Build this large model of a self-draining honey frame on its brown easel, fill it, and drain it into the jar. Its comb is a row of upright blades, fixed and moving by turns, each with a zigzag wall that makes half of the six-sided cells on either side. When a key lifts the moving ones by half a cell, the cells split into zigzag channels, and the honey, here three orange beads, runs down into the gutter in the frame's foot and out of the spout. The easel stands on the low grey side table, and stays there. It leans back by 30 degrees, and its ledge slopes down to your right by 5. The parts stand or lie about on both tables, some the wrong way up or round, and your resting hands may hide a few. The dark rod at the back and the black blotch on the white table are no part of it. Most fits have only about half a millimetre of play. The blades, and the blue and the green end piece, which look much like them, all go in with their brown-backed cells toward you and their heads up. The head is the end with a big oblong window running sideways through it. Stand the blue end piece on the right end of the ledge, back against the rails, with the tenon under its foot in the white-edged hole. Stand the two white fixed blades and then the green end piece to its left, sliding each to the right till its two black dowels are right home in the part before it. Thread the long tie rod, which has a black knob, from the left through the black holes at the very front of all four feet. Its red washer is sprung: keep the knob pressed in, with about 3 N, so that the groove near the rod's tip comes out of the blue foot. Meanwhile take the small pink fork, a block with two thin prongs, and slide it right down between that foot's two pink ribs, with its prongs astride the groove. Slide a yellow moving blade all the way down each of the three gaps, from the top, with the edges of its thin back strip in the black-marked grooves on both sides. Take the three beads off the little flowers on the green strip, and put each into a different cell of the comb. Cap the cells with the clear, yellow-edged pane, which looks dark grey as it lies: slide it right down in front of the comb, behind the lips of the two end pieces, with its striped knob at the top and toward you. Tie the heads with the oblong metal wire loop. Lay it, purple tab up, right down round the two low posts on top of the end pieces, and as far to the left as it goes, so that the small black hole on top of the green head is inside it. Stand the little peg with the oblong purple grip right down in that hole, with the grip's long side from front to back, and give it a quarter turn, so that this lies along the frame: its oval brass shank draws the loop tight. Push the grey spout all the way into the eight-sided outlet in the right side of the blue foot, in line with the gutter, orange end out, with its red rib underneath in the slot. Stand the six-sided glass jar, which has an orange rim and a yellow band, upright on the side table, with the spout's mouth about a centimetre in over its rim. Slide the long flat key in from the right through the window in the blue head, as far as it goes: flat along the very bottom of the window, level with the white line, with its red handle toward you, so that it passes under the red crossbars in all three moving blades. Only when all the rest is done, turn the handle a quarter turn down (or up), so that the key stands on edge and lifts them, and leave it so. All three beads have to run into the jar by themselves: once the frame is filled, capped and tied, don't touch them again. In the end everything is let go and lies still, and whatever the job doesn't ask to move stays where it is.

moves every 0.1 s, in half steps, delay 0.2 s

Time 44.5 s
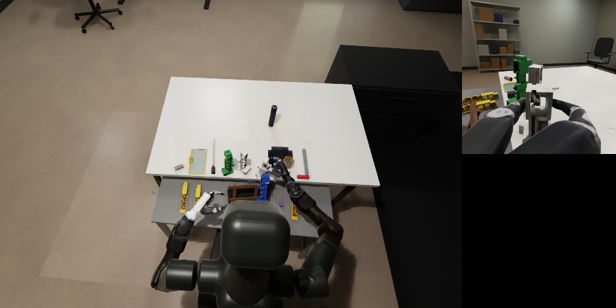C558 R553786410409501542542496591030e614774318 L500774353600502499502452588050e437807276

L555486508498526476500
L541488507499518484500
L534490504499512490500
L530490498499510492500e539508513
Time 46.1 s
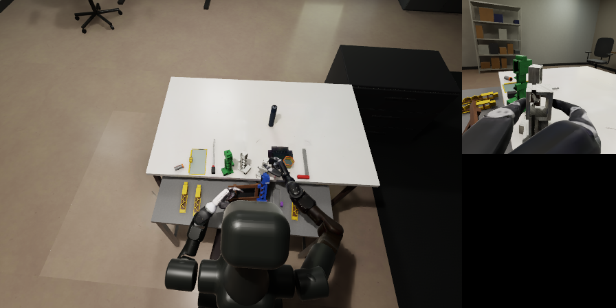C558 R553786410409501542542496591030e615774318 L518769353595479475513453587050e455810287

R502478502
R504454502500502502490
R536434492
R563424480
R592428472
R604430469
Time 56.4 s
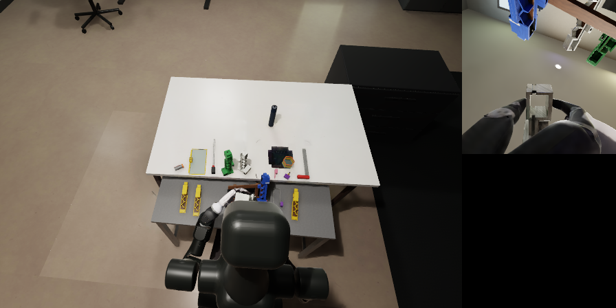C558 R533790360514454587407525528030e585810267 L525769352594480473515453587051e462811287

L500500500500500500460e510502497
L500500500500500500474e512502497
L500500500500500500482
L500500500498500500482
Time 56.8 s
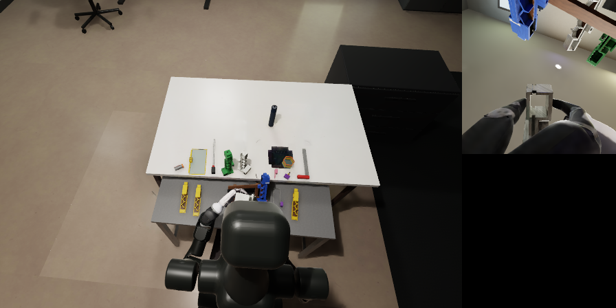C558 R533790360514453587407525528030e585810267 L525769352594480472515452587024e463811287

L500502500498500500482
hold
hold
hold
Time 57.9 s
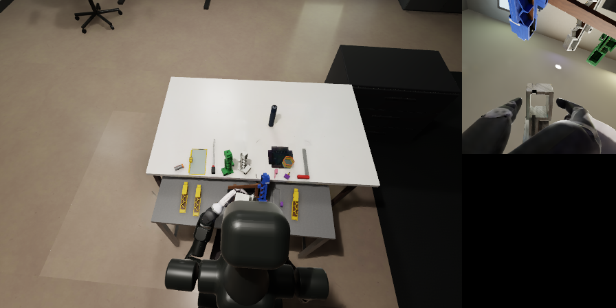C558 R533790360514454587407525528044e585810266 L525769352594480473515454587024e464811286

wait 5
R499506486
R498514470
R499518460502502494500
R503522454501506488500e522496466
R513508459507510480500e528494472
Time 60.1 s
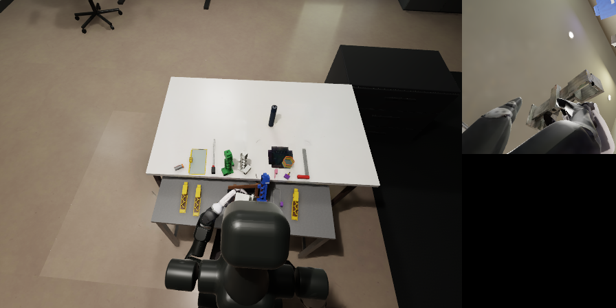C558 R542786343496421562449555566044e595807252 L525769352594480473515454587024e464811286

R521500485514516469500
R519498485514514469500
R523496488514514469500
R527496488514514467500e500494474
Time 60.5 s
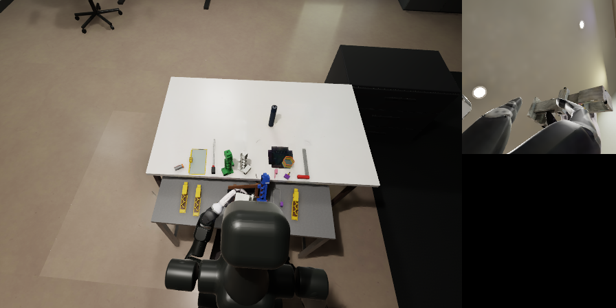C558 R546784340483417553469555577044e596805248 L525769352594480473515454587024e464811286

R525496488514514467500e494494470
R523498488514514469500
R517496489514512469500
R523494490516514467500
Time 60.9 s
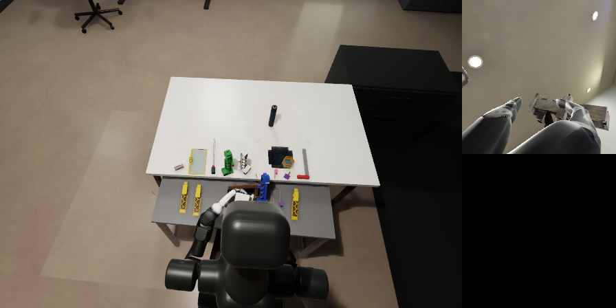C558 R551783339467417545490551586044e597804244 L525769352594480473515454587024e464811286

R525494490514514467500e501494478
R518498493507508482500e489498479
R512500493505506486500
R507498491509508479500
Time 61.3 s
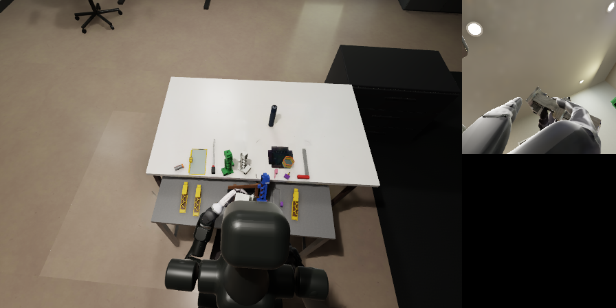C558 R556782338454421541507542590044e599803242 L525769352594480473515454587024e464811286

R516494495511508479500
R518496495509508479500
R518496495508510475500e497496486
R518496495508510477500e493498484
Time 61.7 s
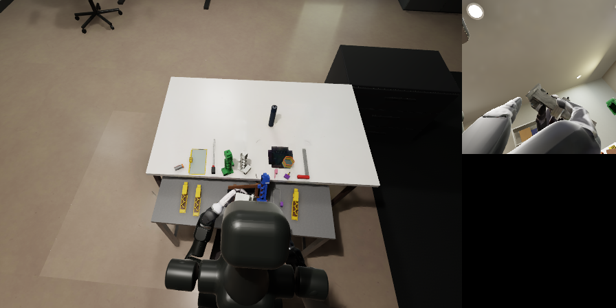C558 R557781336445425538516535592044e599802240 L525769352594480473515454587024e464811286

R508498495505504490500
R500500496
hold
hold
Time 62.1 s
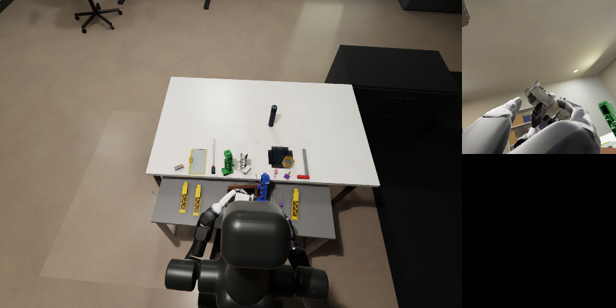C558 R559780336439429537523529593044e599802239 L525769352594480473515454587024e464811286

hold
R510498497505506484500
R518496495510510469500
R524494494512512465500
R524494494514512465500e511492489
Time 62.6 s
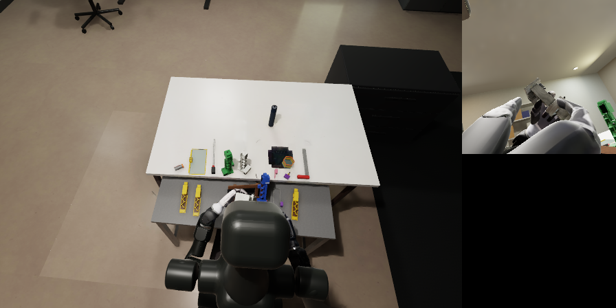C558 R560780336433435536528523593044e600801239 L525769352594480473515454587024e464811286

R524494496512512465500e507492489
R520494497512512467500
R518496497510510465500
R522498499510512465500
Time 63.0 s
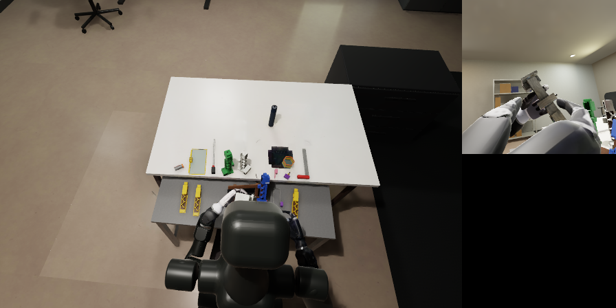C558 R564779335422450537540505592044e603799237 L525769352594480473515454587024e464811286

R524496498510512465500
R522496499510512465500
R522496499510512463500
R522496499510512463500
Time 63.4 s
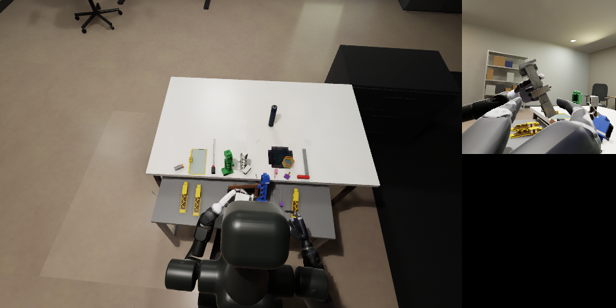C558 R568778335415468541547487587044e606797236 L525769352594480473515454587024e464811286

R522496501510512465500
R522496501508512465500
R522496501508512465500
R522496501510512465500e510490493
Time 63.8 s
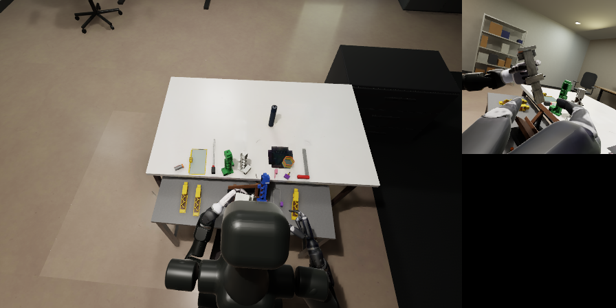C558 R572778336413487547548469582044e610795235 L525769352594480473515454587024e464811286

R520498503510512465500e508492493
R520498503510512465500
R520496503510512465500
R522496505510514465500
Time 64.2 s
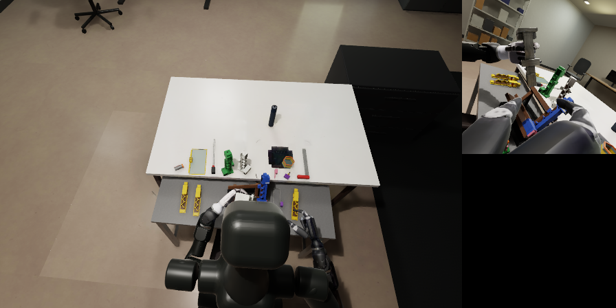C558 R577778336416506554545451575044e612793234 L525769352594480473515454587024e464811286

R520496505510514465500
R520496505510512465500
R518496507510512465500
R521494511510512465500
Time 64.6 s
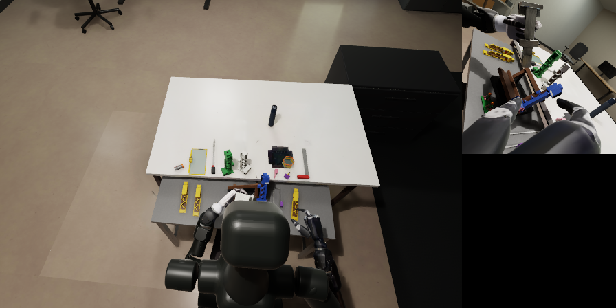C558 R581778338426523563536435567044e614792234 L525769352594480473515454587024e464811286

R519494511510512467500
R517496511510510471500
R511496507507506482500
R509498507505506484500
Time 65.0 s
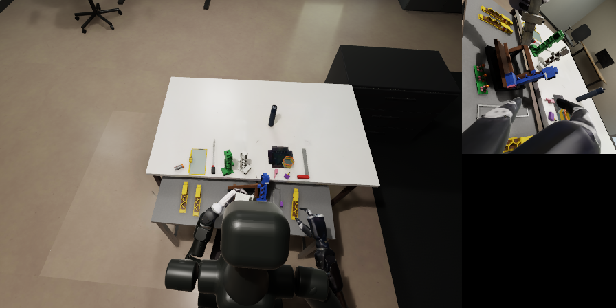C558 R585779339439536570525424560044e615791234 L525769352594480473515454587024e464811286

R509500509505506484500
R509500509505504484500
R509502511505506484500
R507502508503504490500e490510507
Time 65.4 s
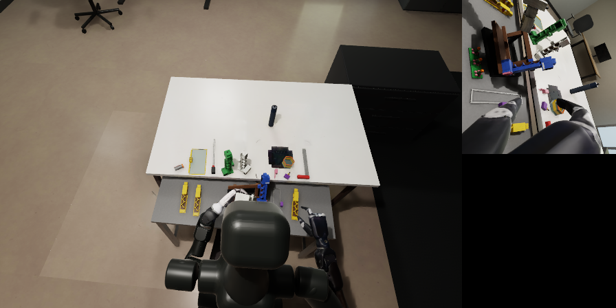C558 R587778341446540574518420557044e615792235 L525769352594480473515454587024e464811286

R502500504
hold
hold
hold
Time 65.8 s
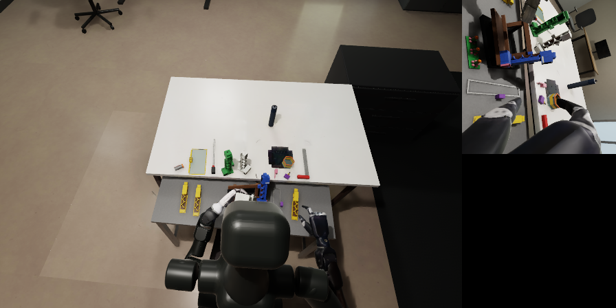C558 R588779342449542575515418556044e615792236 L525769352594480473515454587024e463811286

hold
L488500505
L478500507
L480500507
L486482505
L490460503
L492466501
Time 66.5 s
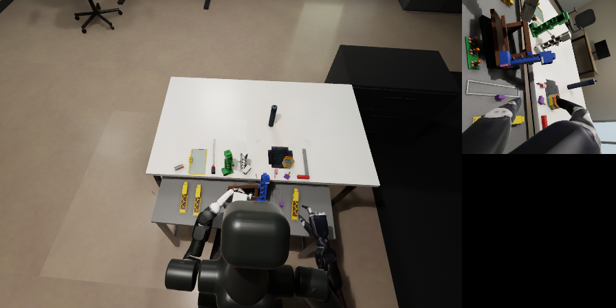C558 R588779342449542575515418556045e614792236 L523769353594480473515455588024e462811287

L494482500
L498496502
L498496502
L498496502
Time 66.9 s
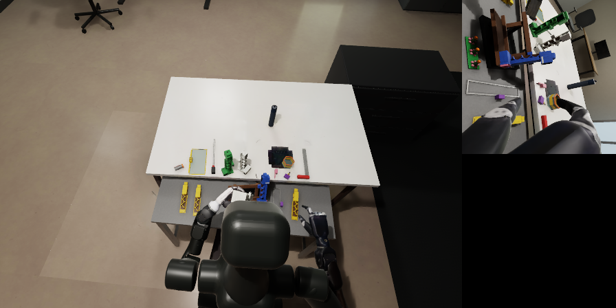C558 R588779342449542575515418555045e614793236 L522765353594480473515454587024e461811288

L498496502
L498496502
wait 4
L502500500502500502490e500500502
L510504495504502506490e498500504
L521510491509502511490e498498506
L533516484513504519490e499498510
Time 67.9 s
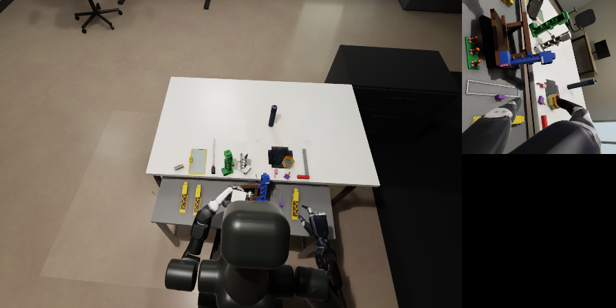C558 R588779342449542575515418555045e614793236 L522765353594480473515453587024e461810289

L540520475518506523490e497496512
L546526471522508529490e495496516
L552534468526510534490e495494518
L554540466529510536490e495494522
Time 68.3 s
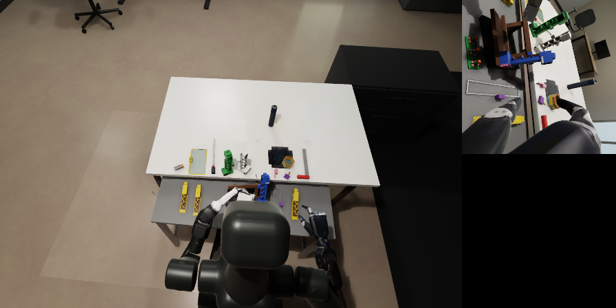C558 R588779342449542575515418555045e614793236 L529769350595498470525447581024e460810291

L554544464533510538490e495492522
L550552463535510544490e494492524
L546558465537512546490e494490526
L540562469541512545490e494490528
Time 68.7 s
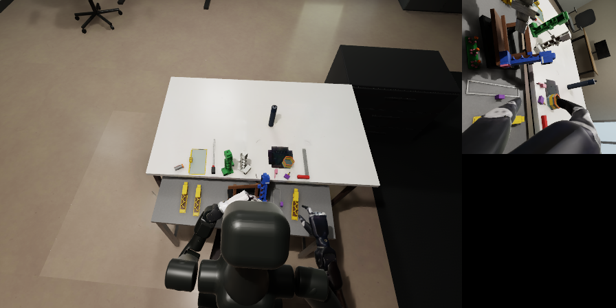C558 R588779342449542575515418555045e614793236 L539779344589532468545441567024e459809295

L532568474545512547490e494488530
L523570478545510549490e494488530
L515570487547510549490e494486530
L508566495549510549490e494486532
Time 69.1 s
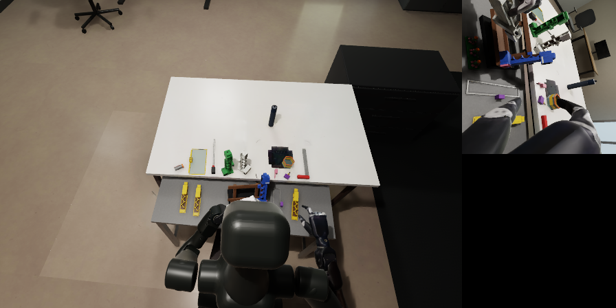C558 R588779342449542575515418555045e614793236 L546792339570568479568444546024e458807301

L500562504551508549490e494484532
L493554513553508547490e492484533
L487548519553508545490e492484531
L482540527553506543490e494484530
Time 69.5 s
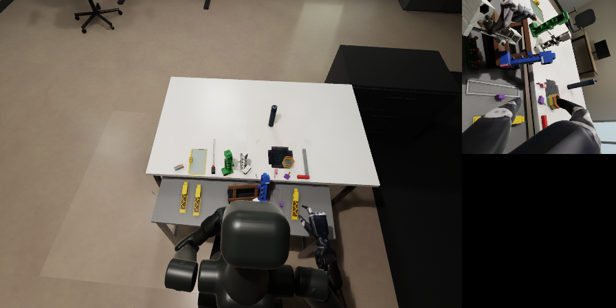C558 R588779342449542575515418555045e614793236 L546804340546589502585455527024e457804306

L478530532553504541490e494484528
L476520534553502539490e494482528
L476512536550502535490e494482528
L478502538548502533490e496484526
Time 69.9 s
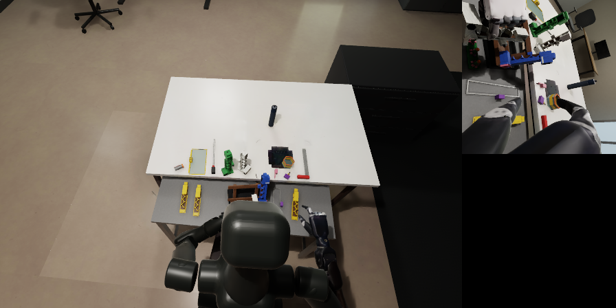C558 R588779342449542575515418555045e614793236 L542812348516590540597478511024e456801312

L478494538546502531490e498484524
L480486533544502527490e495484522
L482482531542500523490e495486520
L484480529537500520490e495486516
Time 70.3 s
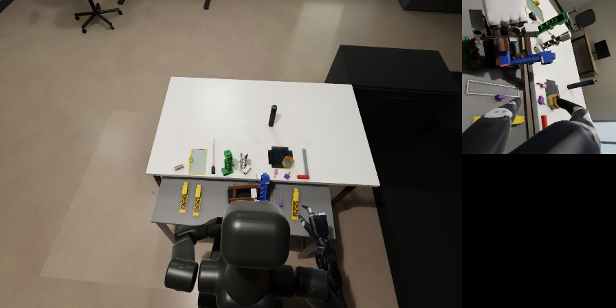C558 R588779342449542575515418555045e614793236 L537811355499574567600495506024e455798316

L486480523533500516490e495488514
L487480521529498514490e497490512
L489484517523498510490e497492510
L493486511517500507490e499494508
